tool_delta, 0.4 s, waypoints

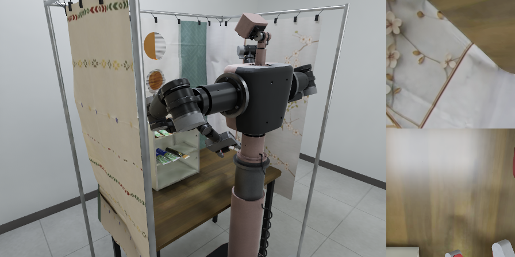R 379 475 1535, 0 100 1, 63 0 -77, 105. L 235 638 1346, 42 59 69, -88 44 17, 106. Camera 805, 0 34 94, 100 0 0

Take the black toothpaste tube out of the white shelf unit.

R500500500500500500501 L499573423455514472500
